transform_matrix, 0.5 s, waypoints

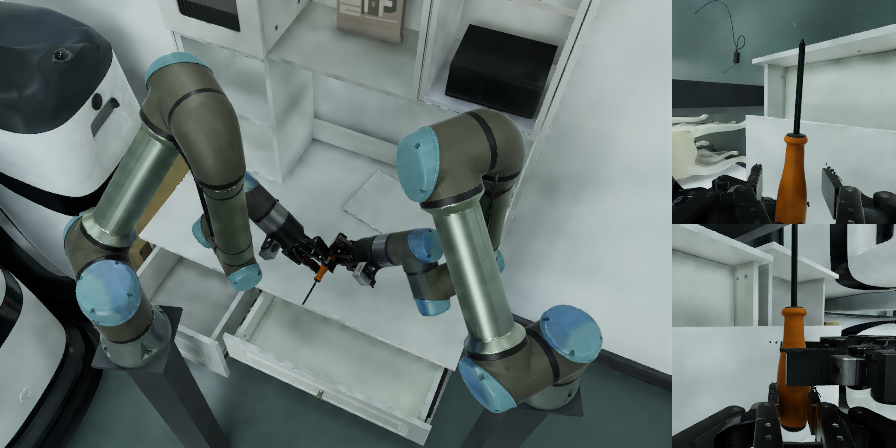R 276 36 215, 25 73 -64, 20 61 77, 24. L 243 51 214, -23 -67 -71, 24 67 -71, 52. Camera -522 -57 1482, 58 6 -81, 10 -99 0
right matrix: -0.948 0.204 0.246 0.276 0.319 0.610 0.725 0.036 -0.002 0.766 -0.643 0.215; gripper: 0.024
left matrix: -0.944 0.236 -0.229 0.243 0.328 0.667 -0.668 0.051 -0.005 -0.706 -0.708 0.214; gripper: 0.052

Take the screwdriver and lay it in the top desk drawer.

right matrix: -0.948 0.202 0.246 0.276 0.318 0.610 0.726 0.036 -0.003 0.766 -0.643 0.215; gripper: 0.000
left matrix: -0.944 0.232 -0.233 0.243 0.329 0.667 -0.668 0.051 0.000 -0.708 -0.707 0.215; gripper: 0.000
